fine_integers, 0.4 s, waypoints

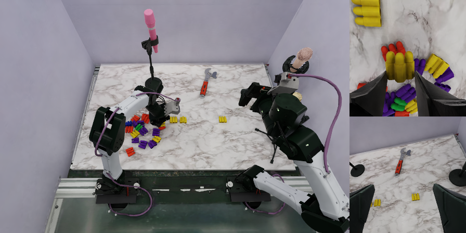R 242 -251 403, 99 -4 -15, -7 -98 -18, 87. L 309 115 70, -4 -42 -91, -100 -7 7, 38. Camera -174 46 947, 51 -1 -86, -1 -100 0
24240,-25063,40317,-23026,2611,-19828,8700,30880,11544,6966,20419,-18835,3710,3771

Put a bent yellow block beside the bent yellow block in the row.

24233,-25073,40335,-23013,2621,-19835,8700,32513,5438,6941,26198,-13328,3681,2125
